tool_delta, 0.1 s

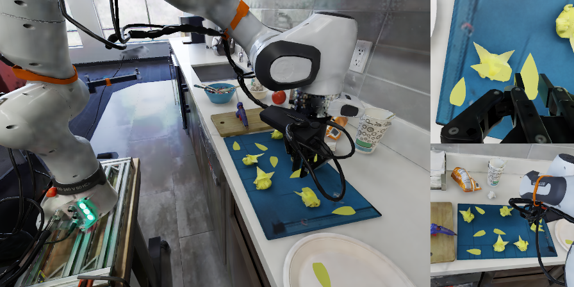R 207 367 419, 1 100 -2, -45 2 89, 24. Camera 451, -2 55 83, 100 4 0

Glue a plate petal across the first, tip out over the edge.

R493471512497500516476
